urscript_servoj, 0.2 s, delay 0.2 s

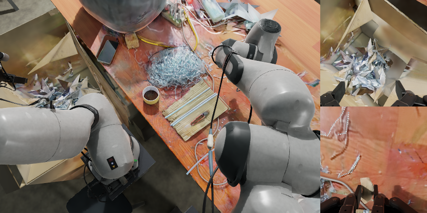R joints 35 41 -2 -90 2 131 27, 587 149 86, -1 0 -100, 7 -100 0, 25. L joints -14 -27 127 -129 0 150 81, -154 774 118, 31 21 -93, 57 -82 1, 89. Camera 35 28 966, 22 25 -94, 75 -66 0
servoj([0.6111, 0.7186, -0.0392, -1.5720, 0.0412, 2.2837, 0.4643]) # right
rq_move(183) # right
servoj([-0.2525, -0.4790, 2.2199, -2.2554, 0.0073, 2.6148, 1.4102]) # left
rq_move(0) # left

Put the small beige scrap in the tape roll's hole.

servoj([0.6891, 0.6225, -0.0298, -1.7330, 0.0299, 2.3508, 0.5538]) # right
rq_move(255) # right
rq_move(1) # left
